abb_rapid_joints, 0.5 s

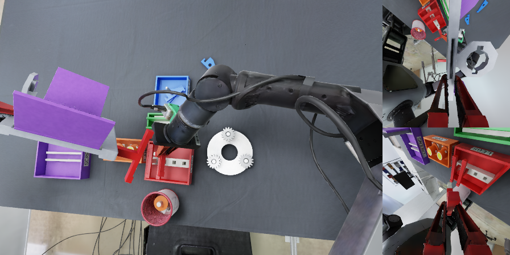R joints 27 145 -69 29 -59 55, 302 -47 180, -48 61 -64, -7 -75 -66, 12. L joints -65 136 -66 -47 62 -124, 344 85 441, -18 -67 -72, 86 -46 21, 12. Camera 297 -210 676, 13 19 -97, 1 -98 -19
T_ROB_R: MoveAbsJ [27.2,144.8,-68.5,29.4,-58.9,54.8], vmax, fine, tool0;
T_ROB_R: g_MoveTo 12.1;
T_ROB_L: MoveAbsJ [-65.2,136.2,-66.4,-46.8,61.8,-124.0], vmax, fine, tool0;
T_ROB_L: g_MoveTo 11.9;

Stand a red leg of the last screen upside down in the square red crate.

T_ROB_R: MoveAbsJ [24.5,161.5,-83.8,25.2,-83.9,75.2], vmax, fine, tool0;
T_ROB_R: g_MoveTo 0.0;
T_ROB_L: g_MoveTo 0.0;
